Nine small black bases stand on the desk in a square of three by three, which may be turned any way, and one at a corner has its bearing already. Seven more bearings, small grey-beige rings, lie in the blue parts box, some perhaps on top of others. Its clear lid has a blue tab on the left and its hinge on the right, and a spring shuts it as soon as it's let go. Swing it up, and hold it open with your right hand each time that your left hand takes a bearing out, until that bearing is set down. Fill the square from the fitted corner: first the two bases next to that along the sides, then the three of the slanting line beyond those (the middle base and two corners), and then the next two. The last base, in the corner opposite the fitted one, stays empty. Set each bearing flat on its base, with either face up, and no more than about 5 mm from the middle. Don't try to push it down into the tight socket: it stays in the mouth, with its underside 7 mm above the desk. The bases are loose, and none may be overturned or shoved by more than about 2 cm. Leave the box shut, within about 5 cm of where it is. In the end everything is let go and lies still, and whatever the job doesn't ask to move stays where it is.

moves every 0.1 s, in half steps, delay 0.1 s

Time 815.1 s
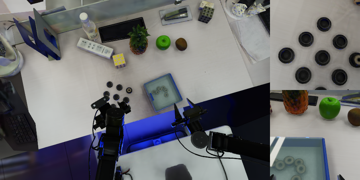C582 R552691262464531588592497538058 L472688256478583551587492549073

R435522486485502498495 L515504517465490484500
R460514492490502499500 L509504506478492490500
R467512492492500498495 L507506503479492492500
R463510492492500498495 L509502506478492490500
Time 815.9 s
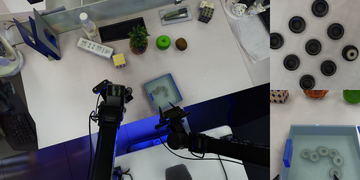C582 R535697259466543584592498539047 L476688263487596524581496558070

R478504495 L505500501488496496500
R482504497 L504502500488496496500
R484502496497500499500 L503502498488496496500
R484500496 L503500498489498497500
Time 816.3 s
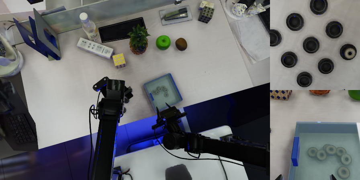C582 R531699258466545583592497539045 L477689264489598518580498560067

R484502496496500500500 L503500498489498497500
R486502497 L503500498491498496500
R492500498 L501500495493498497500
L500500493
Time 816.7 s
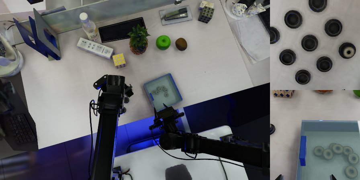C582 R529700257466546582592498539045 L478689265490599514580499561067

R498496501 L499500494
R498496501 L499500494
R498496501 L499498494
L500500496
hold
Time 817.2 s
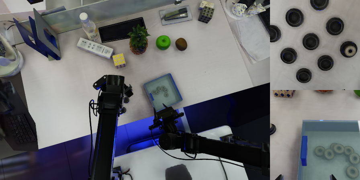C582 R529699257466547582592498539045 L478689264491599513579499561067

hold
hold
R489512516499500498493 L502506499498486497495
R479526531499500498493 L503512501497472495495
R473534544500498500490 L504518502496462493494
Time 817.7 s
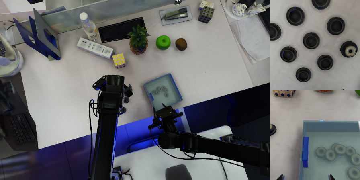C582 R528701259466547581592498539040 L478689264491599512576499565063

R472530543501496502493 L504518502496460493500
R477514528 L502510503497472495500
R481510523501498502495 L501510502497474495495
R482512525501498502495 L501510502497474495495
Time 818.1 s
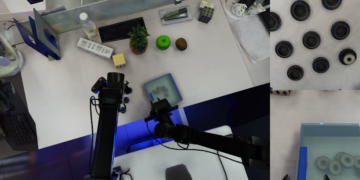C582 R524706266466548581592499539032 L478692265492599508561498579058

R485514526 L503512501497474495500
R490508518 L504514502496470493495
R491502512 L504516502496464493495
R493502507 L503512501497476495500
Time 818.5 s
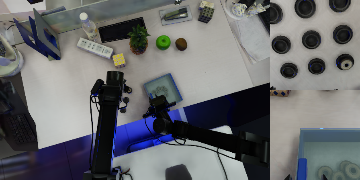C582 R522709270466548581592499539029 L479694265495600505546498589052

R495502503502500499471 L503510501497476495500
R497500502502500499471 L503512501496472493500
R498500501502500499484 L503512501497474495500
R501500502502500499493 L503512501497474495492
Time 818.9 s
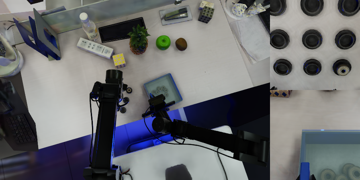C582 R521709271466548581592499540008 L479697265498600502529499596050

R501500502502500499493 L501514502497470495492
R501500502502500499493 L503514501497474495495
L503506501498486497500
R500498500
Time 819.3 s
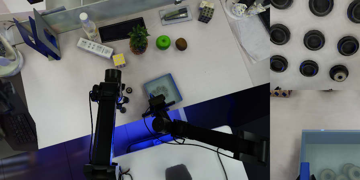C582 R521709271466548581592499540008 L480698266500600500516500599042

R500498500
hold
hold
R501492502498500504493 L507502500498498501487
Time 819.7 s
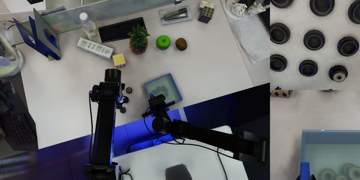C582 R521709271466547581592499540008 L480698266500600500514500599042

R503486501496500509493 L514502503500496500487
R504472502491500520493 L525502506499492498493
R507460503487500529493 L536502509501490497500
R510450505484502538493 L543504509501490497500
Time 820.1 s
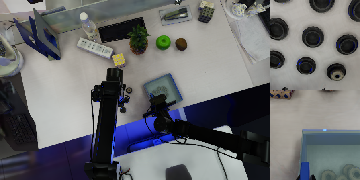C582 R522706270461548578591508541008 L483699267501600500510500600030

R511444507484502543493 L544504511501488497500
R515442509482502546493 L545504512501488497500
R519442512482504546493 L544502511501488497500
R523444514482504546493 L544502511501486497500
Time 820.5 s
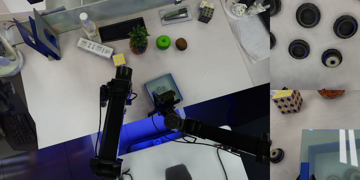C582 R524698271451546574587530539008 L490700268502600500504500600030

R528448516482504546493 L544502511501486497500
R532450518480504548493 L545504508500488496500
R533452520480504548493 L545504508500488496500
R536456520479504546493 L545504508501488497500
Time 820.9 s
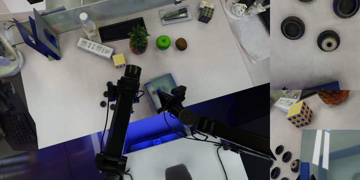C582 R529690273439540569575556534008 L498700270504600501496499600030

R539460521479506546493 L543502509501486497500
R541464522479506546493 L544502511501486497500
R545466524479504546493 L544504511500486496500
R547472523479504546493 L545506508498488497500
